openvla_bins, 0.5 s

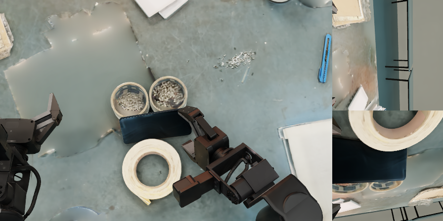R 37 33 908, -58 -49 65, -10 -75 -66, 95. L -271 -39 791, 0 -89 46, 100 0 0, 107. Camera 946, 0 -25 -97

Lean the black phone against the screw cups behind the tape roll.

152 138 60 128 128 128 254 128 128 128 128 128 128 255
